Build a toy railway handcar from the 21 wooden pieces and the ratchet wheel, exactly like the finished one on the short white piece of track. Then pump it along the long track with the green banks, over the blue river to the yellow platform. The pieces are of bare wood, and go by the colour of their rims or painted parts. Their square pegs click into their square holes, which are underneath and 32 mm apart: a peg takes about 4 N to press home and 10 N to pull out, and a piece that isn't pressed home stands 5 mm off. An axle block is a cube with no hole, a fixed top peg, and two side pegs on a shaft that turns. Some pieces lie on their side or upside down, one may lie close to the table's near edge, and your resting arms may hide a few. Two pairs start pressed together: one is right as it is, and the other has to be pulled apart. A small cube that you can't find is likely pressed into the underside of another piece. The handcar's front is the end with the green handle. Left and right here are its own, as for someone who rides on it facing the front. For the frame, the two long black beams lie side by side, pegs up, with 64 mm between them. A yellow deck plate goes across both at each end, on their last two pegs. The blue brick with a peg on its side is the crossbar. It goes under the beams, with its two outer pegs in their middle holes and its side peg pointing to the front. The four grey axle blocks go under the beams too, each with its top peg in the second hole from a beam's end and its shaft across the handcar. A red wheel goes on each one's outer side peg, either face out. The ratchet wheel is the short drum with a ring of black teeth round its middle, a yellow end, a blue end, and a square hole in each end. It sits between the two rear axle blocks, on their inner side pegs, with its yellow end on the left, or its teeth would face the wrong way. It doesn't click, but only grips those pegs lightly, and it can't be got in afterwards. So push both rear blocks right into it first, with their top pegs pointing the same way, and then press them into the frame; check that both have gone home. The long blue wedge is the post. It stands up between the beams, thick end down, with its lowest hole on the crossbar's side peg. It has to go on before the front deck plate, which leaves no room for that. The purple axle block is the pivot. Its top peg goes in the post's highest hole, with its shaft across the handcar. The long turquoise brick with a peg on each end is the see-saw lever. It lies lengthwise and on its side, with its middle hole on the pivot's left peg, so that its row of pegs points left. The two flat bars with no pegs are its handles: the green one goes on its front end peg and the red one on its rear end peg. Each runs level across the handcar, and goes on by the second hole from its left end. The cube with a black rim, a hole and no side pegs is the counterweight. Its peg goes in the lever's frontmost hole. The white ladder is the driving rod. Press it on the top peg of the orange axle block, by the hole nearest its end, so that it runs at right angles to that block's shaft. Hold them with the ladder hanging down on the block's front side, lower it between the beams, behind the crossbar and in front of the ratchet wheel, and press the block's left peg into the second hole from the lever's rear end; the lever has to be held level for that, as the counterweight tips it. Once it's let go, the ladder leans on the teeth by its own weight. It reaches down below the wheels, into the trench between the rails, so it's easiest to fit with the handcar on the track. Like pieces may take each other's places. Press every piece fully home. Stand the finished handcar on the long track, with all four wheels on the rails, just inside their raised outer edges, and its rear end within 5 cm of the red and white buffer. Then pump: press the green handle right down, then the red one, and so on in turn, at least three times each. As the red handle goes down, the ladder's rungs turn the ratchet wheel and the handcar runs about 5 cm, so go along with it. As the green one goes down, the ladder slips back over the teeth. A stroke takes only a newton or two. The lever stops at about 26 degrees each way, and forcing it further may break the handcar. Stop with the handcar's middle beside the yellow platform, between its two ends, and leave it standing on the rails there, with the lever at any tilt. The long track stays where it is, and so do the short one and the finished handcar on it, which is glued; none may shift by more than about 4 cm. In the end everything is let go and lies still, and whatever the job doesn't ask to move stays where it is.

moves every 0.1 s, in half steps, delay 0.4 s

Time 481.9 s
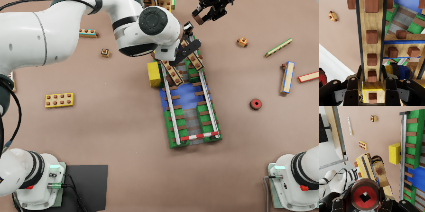C569 R536678407424550458556583500052e628610328 L523693395527585546422547459032e407604308

R518548528494506496490
R508536516496502496490
R498522504
R496508498
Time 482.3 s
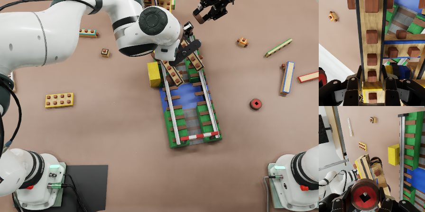C569 R537679409424550459555583499052e628611329 L523693395527585546422547459032e407604308

R498500494
R502496494
R504496494
R504498494
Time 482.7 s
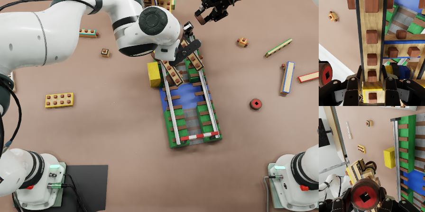C569 R539685413423548459555583495052e629615333 L523693395527585546422547459032e407604308

R504498494
R504498494
R504498494
R502498494
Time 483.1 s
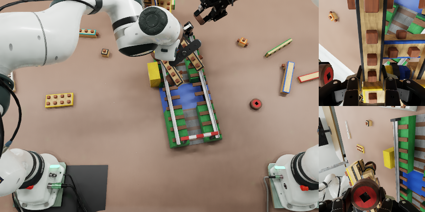C569 R539685413424550458556583496052e629615333 L523693395527585546422547459032e407604308

R502500494
R502504494
R502504494
R502504494
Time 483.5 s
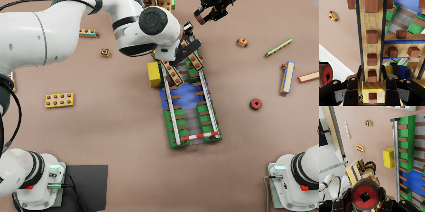C569 R539685413424550459556583496052e629615333 L523693395527585546422547459032e407604308

R502502496
hold
hold
hold
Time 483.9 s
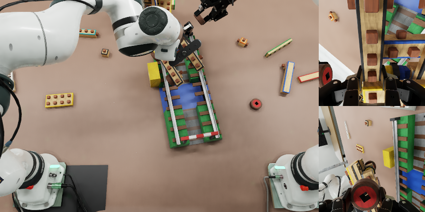C569 R539685412424550458557582496052e629614333 L523693395527585546422547459032e407604308

hold
hold
hold
R484510496
